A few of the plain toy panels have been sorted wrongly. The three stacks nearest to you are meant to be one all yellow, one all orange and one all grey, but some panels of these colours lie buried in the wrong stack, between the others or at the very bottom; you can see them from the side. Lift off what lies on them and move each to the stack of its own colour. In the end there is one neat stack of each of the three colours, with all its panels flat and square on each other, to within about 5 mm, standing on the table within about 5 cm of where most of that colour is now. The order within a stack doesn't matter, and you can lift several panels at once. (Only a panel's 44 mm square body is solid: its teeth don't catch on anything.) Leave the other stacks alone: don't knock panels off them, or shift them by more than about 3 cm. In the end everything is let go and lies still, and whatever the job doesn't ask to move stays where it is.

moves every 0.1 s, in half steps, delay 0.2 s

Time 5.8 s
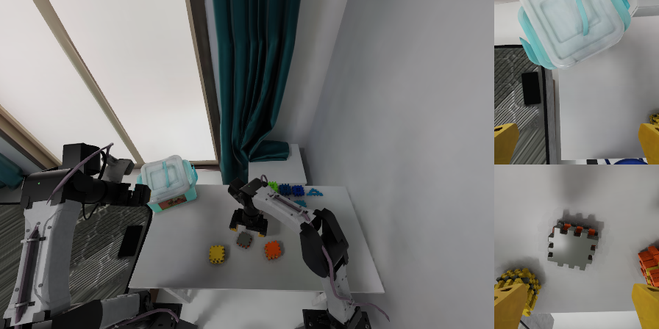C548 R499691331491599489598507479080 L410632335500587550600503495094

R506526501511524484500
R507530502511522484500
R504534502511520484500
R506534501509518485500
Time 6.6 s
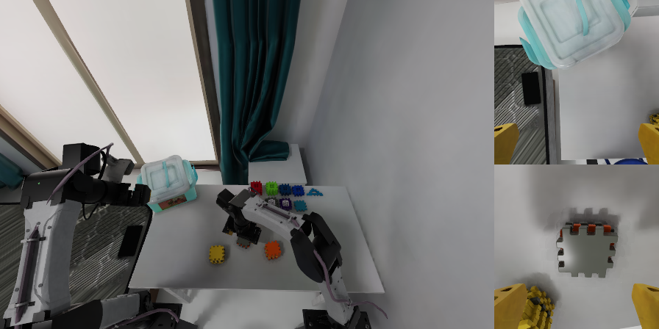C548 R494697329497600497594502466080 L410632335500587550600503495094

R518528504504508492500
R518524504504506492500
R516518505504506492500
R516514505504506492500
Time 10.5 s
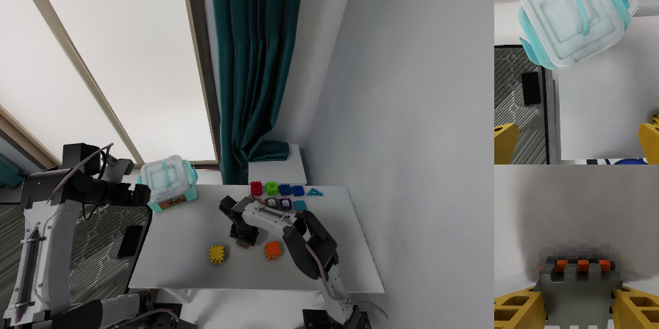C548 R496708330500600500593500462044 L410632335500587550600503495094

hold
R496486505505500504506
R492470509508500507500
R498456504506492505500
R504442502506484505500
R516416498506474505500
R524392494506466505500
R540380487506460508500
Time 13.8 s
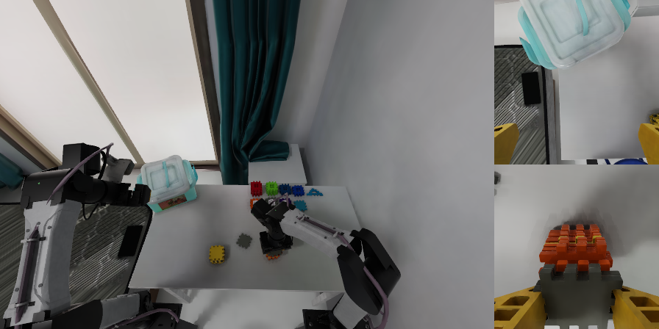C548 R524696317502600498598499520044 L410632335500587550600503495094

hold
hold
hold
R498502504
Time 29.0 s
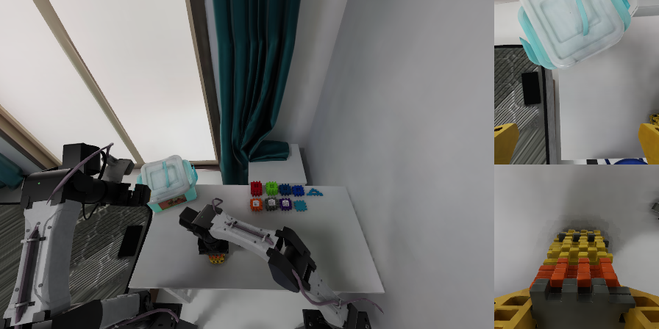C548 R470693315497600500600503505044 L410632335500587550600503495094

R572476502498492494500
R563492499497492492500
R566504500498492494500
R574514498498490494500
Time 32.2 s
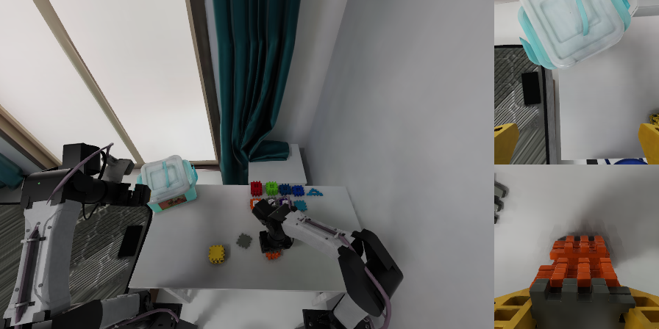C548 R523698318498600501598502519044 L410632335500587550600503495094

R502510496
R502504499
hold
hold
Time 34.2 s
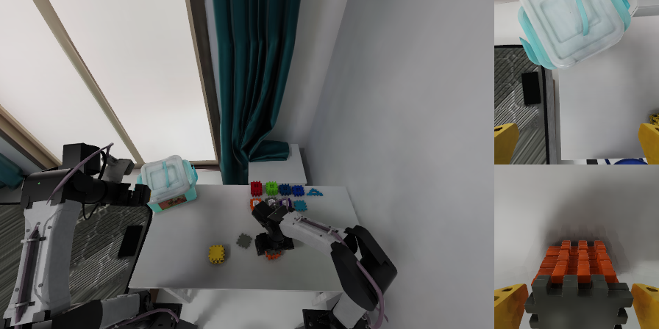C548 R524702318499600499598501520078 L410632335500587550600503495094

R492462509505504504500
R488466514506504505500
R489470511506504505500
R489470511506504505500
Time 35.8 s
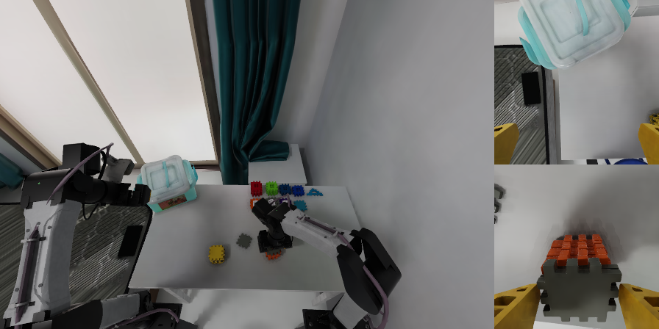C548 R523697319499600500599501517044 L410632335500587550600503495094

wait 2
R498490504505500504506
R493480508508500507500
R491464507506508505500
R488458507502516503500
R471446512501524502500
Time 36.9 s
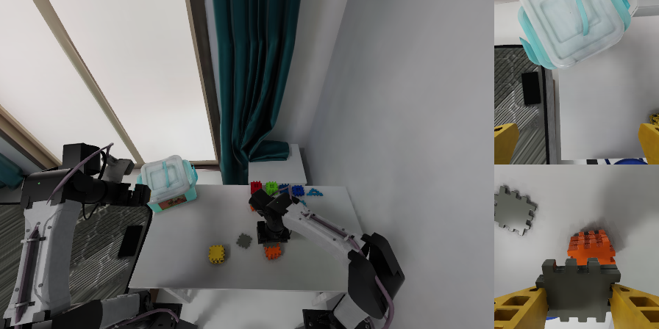C548 R516681323494600505600506503044 L410632335500587550600503495094

R438550515492532493500
R442562517494534495500
R447568513494532495500
R451572515495530496500
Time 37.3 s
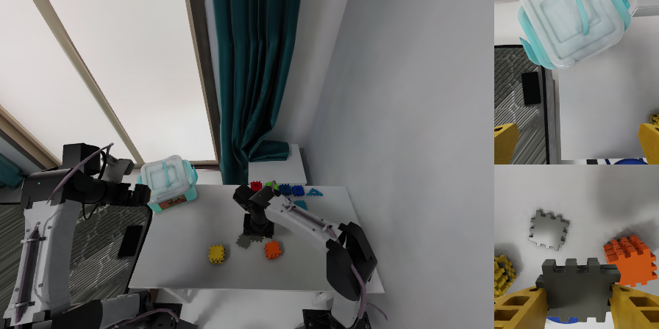C548 R506685326497600502599504488044 L410632335500587550600503495094

R459568512496528495500
R465562510496524495500
R475552507496518495500
R481548505498516497500
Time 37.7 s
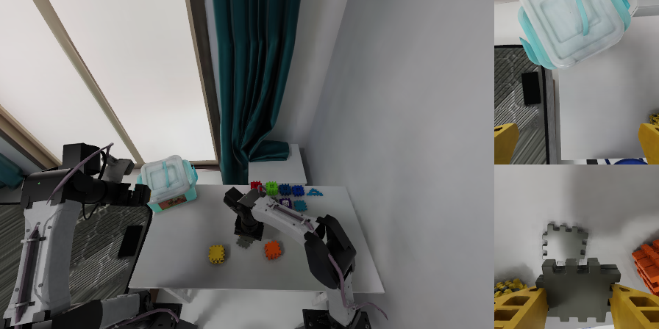C548 R499694329498600501596502473043 L410632335500587550600503495094

R485544504498514497500
R486544501498514497500
R487546500498512497500
R489540499498508497500
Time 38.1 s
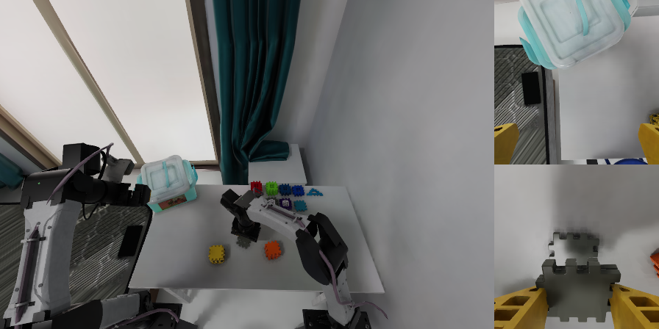C548 R497697330498600501594502466043 L410632335500587550600503495094

R495540496496504495500
R496544495496502495500
R496548495
R501546492495498494500
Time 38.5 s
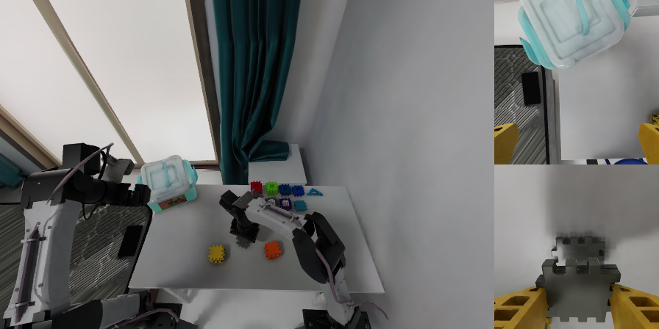C548 R496699330497600502592503462043 L410632335500587550600503495094

R505544486494498492500
R505542486494498492500
R505540486494498492500
R505540486494498492500
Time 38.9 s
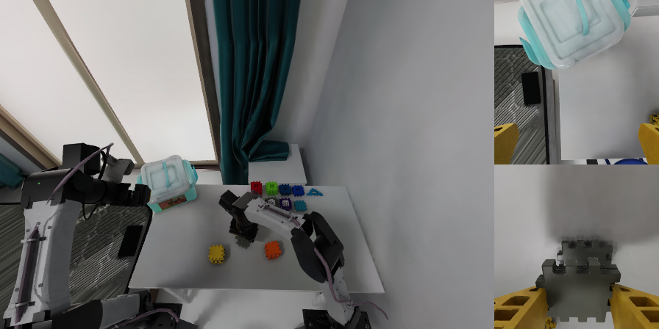C548 R495700331496600502592504462043 L410632335500587550600503495094

R506540488494498492500
R506534488495498494500
R507520492
R505508496
hold
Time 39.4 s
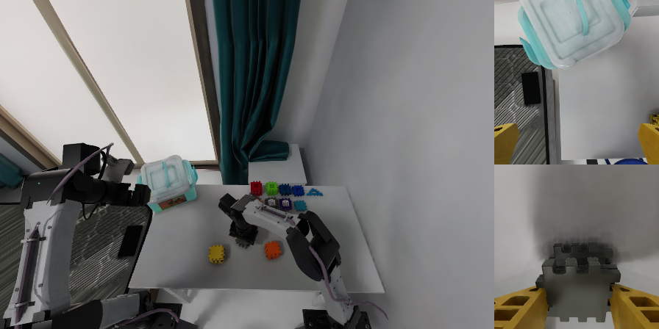C548 R496705330499600500593501462043 L410632335500587550600503495094

hold
hold
hold
R502502503
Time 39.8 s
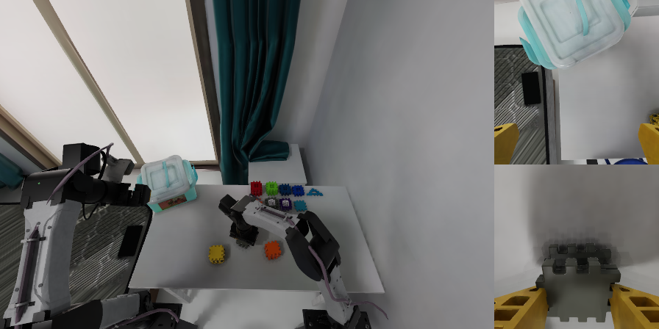C548 R496705329499600500593500462043 L410632335500587550600503495094

R503506508500496500500
R506508508
R506512508
R506516505
R505512504
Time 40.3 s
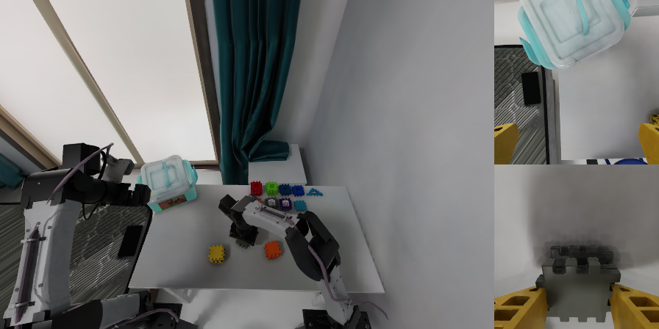C548 R496706330499600500593501463043 L410632335500587550600503495094

R507508502
R505504504
R505504504
R504502505
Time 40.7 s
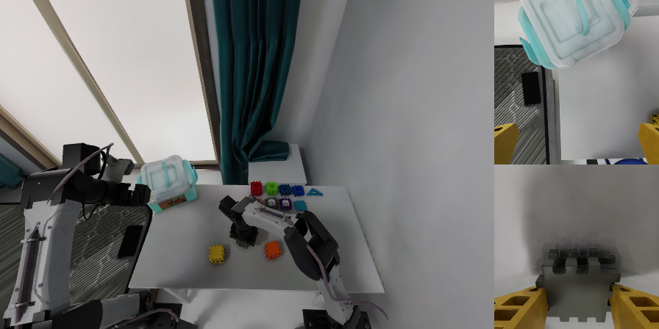C548 R496707330499600500593501464043 L410632335500587550600503495094

R505502504
R505502504
R504502505
R504502505
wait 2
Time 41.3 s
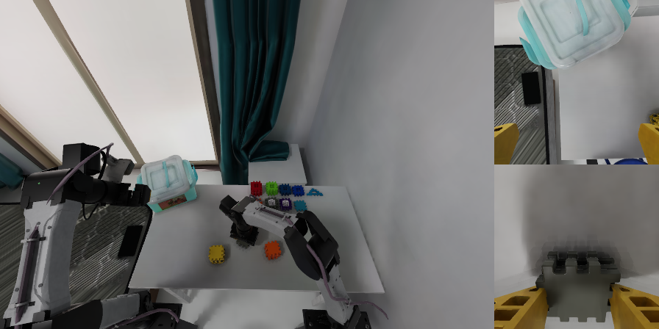C548 R496707330499600500593500464043 L410632335500587550600503495094

hold
hold
R500498500500500500536
R500500500500500500536
R500500500500500500519
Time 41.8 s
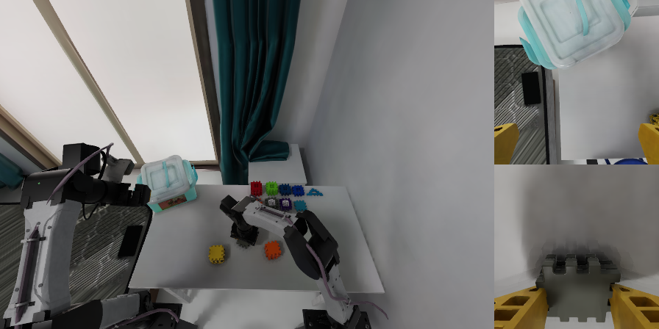C548 R497708330500600500593500464051 L410632335500587550600503495094

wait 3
R497492502501500502500
R494482505502500503500
R497474502
R498466501500500500500
R494452502501494502500
R486440505504488505500
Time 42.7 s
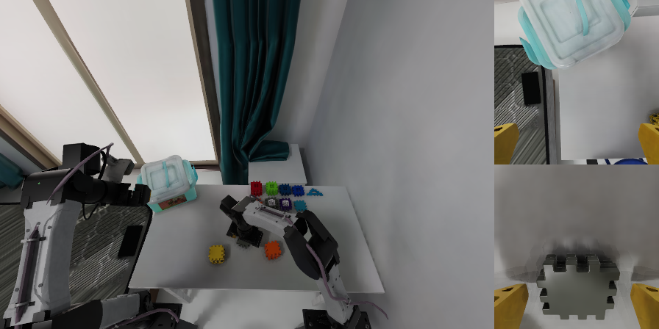C548 R497707330500600499593499464078 L410632335500587550600503495094

R473424498505482506500
R463410491506478508500
R440396481507474509500
R420390466507468509500
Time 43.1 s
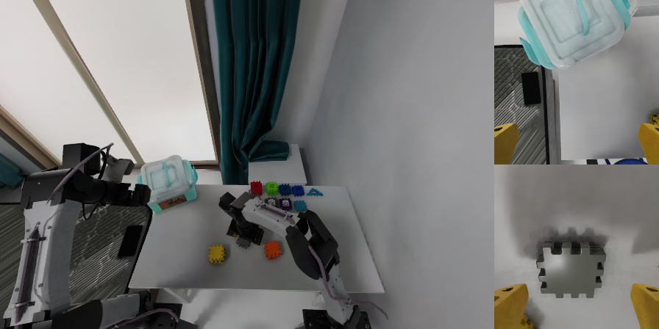C548 R497701329503600497595496469078 L410632335500587550600503495094

R408416457507468509500
R409454454506472508500
R426486454501476502500
R437504458499480498500
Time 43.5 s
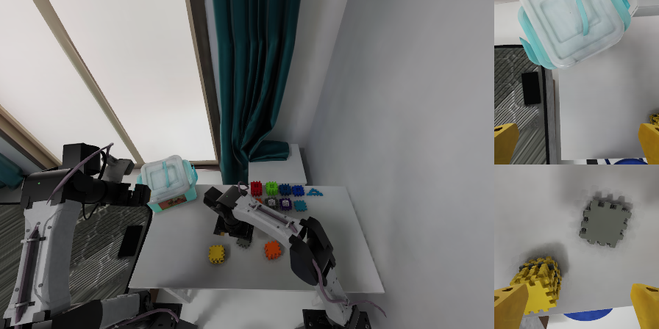C548 R483685324498600501599502485078 L410632335500587550600503495094

R443508466501482502500
R451510470501484502500
R463504475501488502500
R468504482502488503500
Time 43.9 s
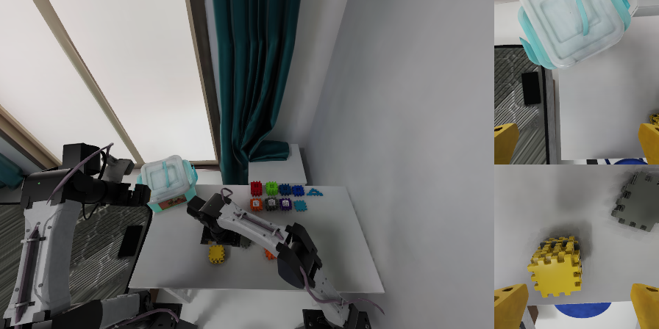C548 R476687319500600500600500494078 L410632335500587550600503495094

R472504484501488502500
R475504484501488502500
R477506483501488502500
R481502485501490502500
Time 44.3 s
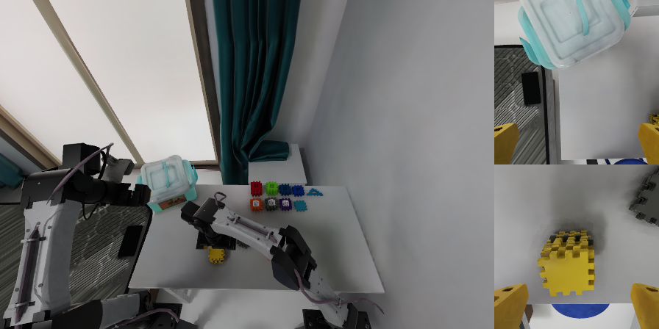C548 R472690316500600499600500500078 L410632335500587550600503495094

R483502488501494502500
R485506491
R487510493
R488508491
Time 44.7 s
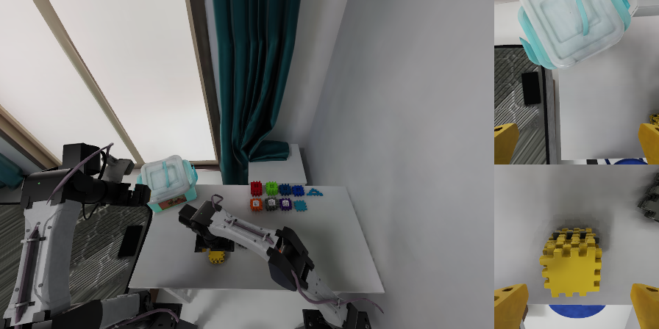C548 R471691315501600499600499502078 L410632335500587550600503495094

R494508489
R496506488
R496506488
R496504488
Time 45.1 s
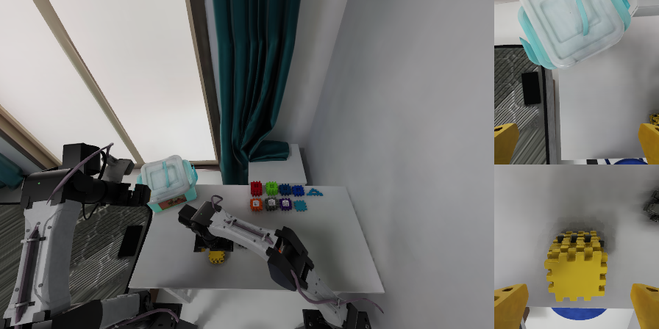C548 R470692316499600500600501502078 L410632335500587550600503495094

R496506488
R495502491
R498502494
hold
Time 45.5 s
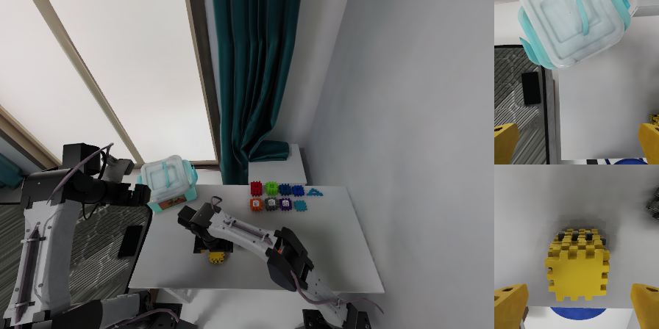C548 R470693315500600500600500503078 L410632335500587550600503495094

hold
hold
hold
R501508502
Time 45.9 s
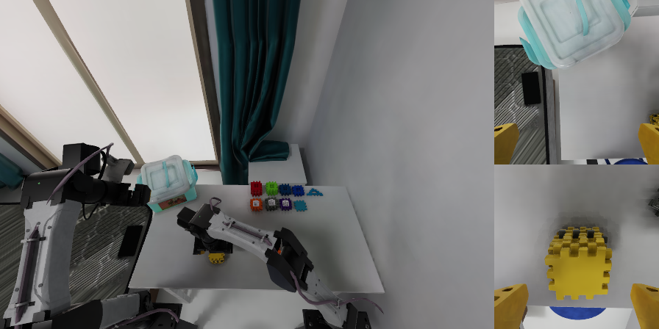C548 R469693314500600500600500504078 L410632335500587550600503495094

R502518503
R505524504
R504522505
R505522506
R505522506
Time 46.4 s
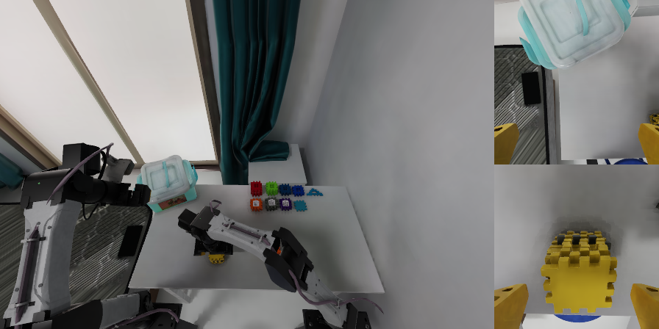C548 R469697314500600500600500504078 L410632335500587550600503495094

R506514505
R505512506
R503512508
R503514508
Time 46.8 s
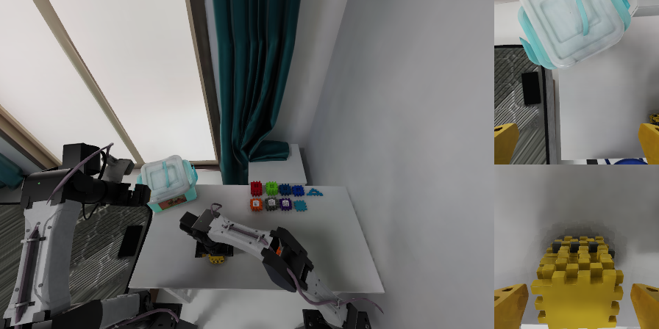C548 R470701314500600500600500504078 L410632335500587550600503495094

R505516506
R505518506
R506520505
R506514505
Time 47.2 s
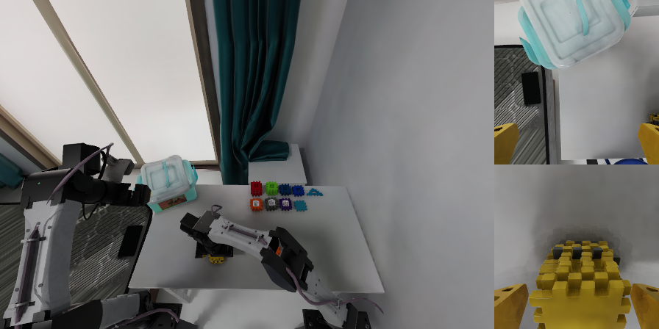C548 R469703314499600500600501504078 L410632335500587550600503495094

R504510505
R504506505
R503506508
R503506508
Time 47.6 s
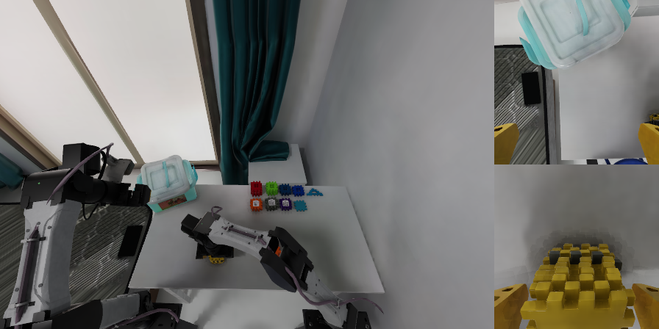C548 R469704314499600500600501504078 L410632335500587550600503495094

R505506506
R504504505
R502502503
R502502503
R502502503
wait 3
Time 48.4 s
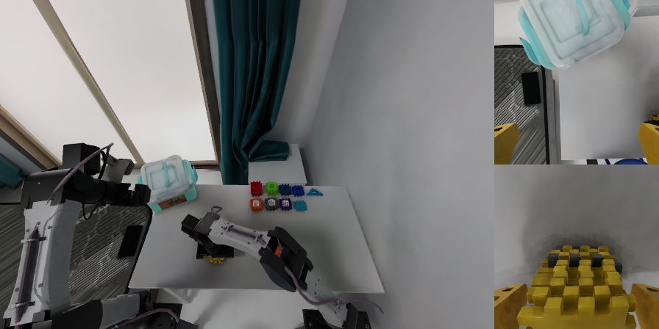C548 R470705314500600500600500504078 L410632335500587550600503495094

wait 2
R499500498500500500461
R499500498500500500461
R499500498500500500481
hold
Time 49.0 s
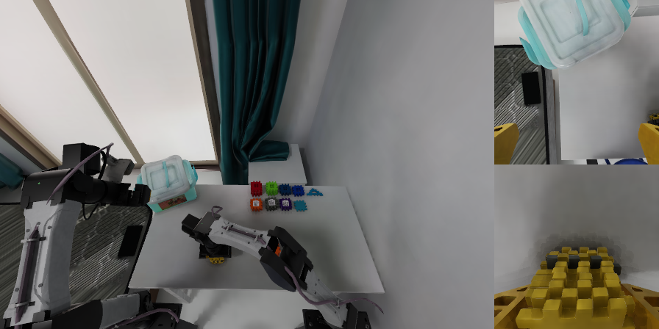C548 R470705314500600500600500504044 L410632335500587550600503495094

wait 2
R494482502504500505506
R490466503505500509500
R500456510505506509500
R511444514503514508500
R535434529503522508500
R555422538503530508500
R543424533503526508500
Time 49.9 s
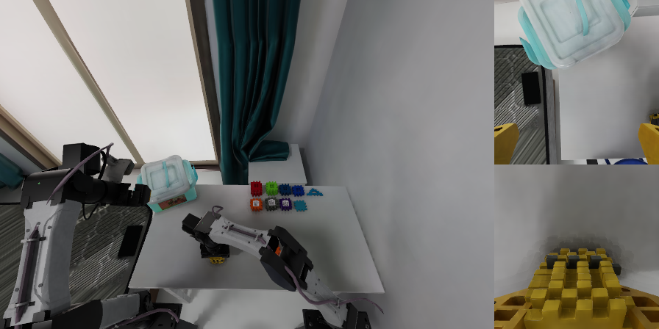C548 R471705316500600500600500501044 L410632335500587550600503495094

R547436532503524508500
R556454533503526508500
R562462531502526506500
R557466537503528508500
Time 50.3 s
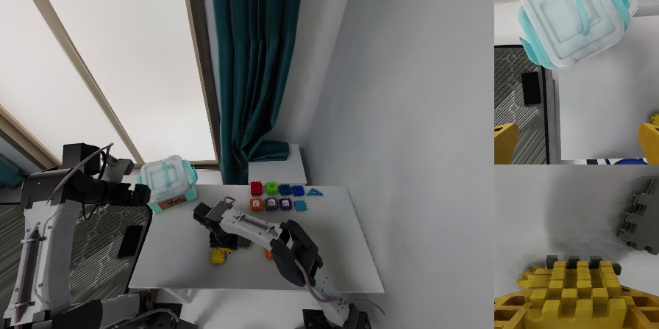C548 R480700321501600499599499489044 L410632335500587550600503495094

R546468533506524508500
R537472525506520508500
R523468517506516508500
R518468517506516508500
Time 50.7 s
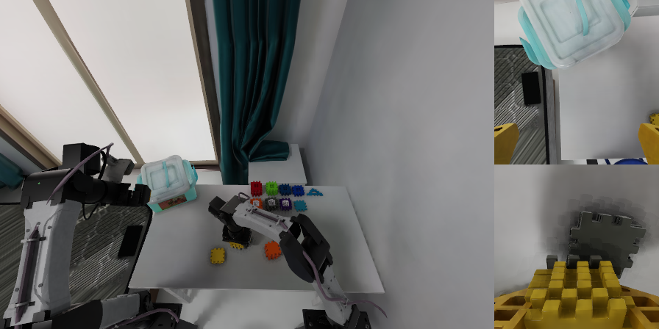C548 R491702326503600498597497477044 L410632335500587550600503495094

R513468517507516509500
R513470517507516509500
R512470516506514508500
R504466512506510508500
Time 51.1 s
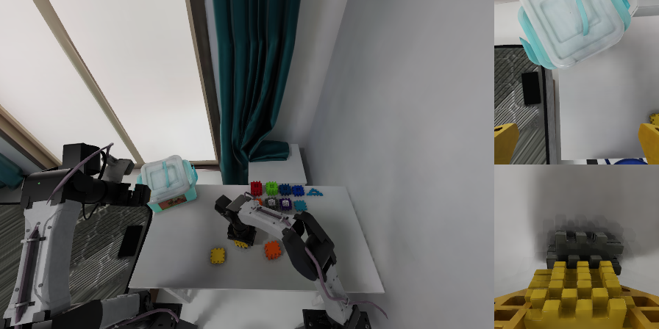C548 R495704328503600497595496470044 L410632335500587550600503495094

R497468510507508509500
R495474506507506509500
R496478505506506508500
R498480504505504506500
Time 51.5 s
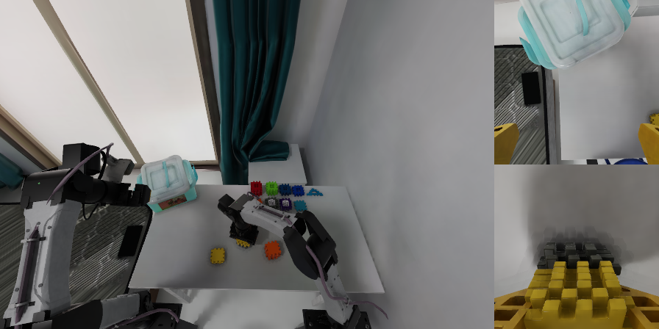C548 R496705329503600497595497468044 L410632335500587550600503495094

R498478504505504506500
R498478504505504506500
R498478504504504505500
R498478504504504505500
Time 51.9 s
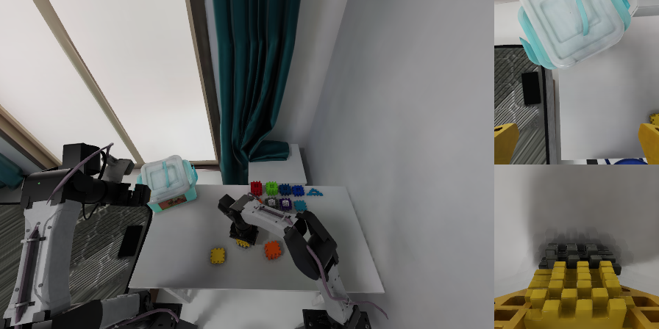C548 R496705329502600498594498467044 L410632335500587550600503495094

R498478504504504505500
R498478504504504505500
R498480504504504505500
R495482504504502505500
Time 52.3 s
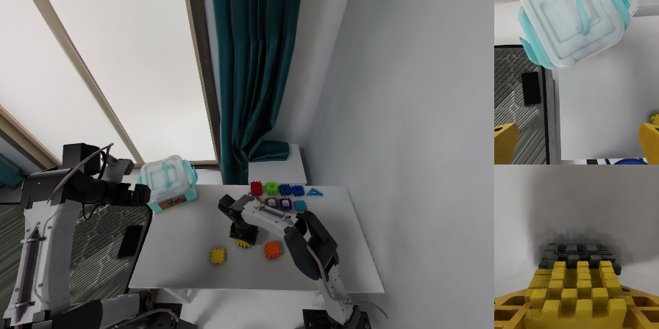C548 R496705329502600498594498467044 L410632335500587550600503495094

R497488502
R497496500
hold
hold
